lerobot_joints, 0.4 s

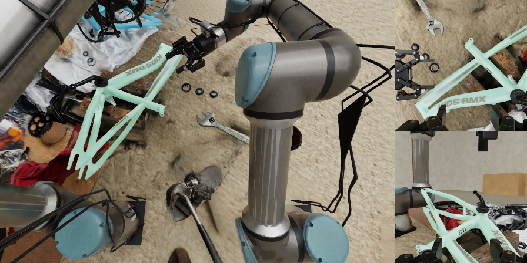R joints 95 -39 60 -33 -29 10, 553 118 182, -56 82 -10, 83 56 0, 71. L joints 68 -85 83 -88 -90 -55, 538 219 353, 0 0 -100, -54 84 0, 64. Camera 86 7 762, 33 2 -94, 2 -100 -1
{"right_j1.pos": 95.5, "right_j2.pos": -39.0, "right_j3.pos": 59.8, "right_j4.pos": -32.5, "right_j5.pos": -29.4, "right_j6.pos": 10.3, "right_grip.pos": 81, "left_j1.pos": 67.6, "left_j2.pos": -85.1, "left_j3.pos": 83.0, "left_j4.pos": -87.8, "left_j5.pos": -90.2, "left_j6.pos": -55.1, "left_grip.pos": 74}

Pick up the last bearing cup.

{"right_j1.pos": 98.9, "right_j2.pos": -33.8, "right_j3.pos": 47.8, "right_j4.pos": -13.5, "right_j5.pos": -24.2, "right_j6.pos": -0.2, "right_grip.pos": 85, "left_j1.pos": 67.6, "left_j2.pos": -85.1, "left_j3.pos": 83.0, "left_j4.pos": -87.8, "left_j5.pos": -90.2, "left_j6.pos": -55.1, "left_grip.pos": 74}
